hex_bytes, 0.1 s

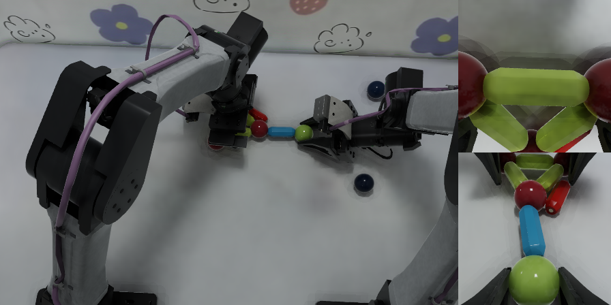R 138 701 282, -85 49 16, 17 -2 98, 34. L 9 700 306, 18 98 -2, 17 -1 99, 90. Camera 721, -2 94 33, 100 2 0

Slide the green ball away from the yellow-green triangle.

800800800800800800FFF7FF7FE804800800800000
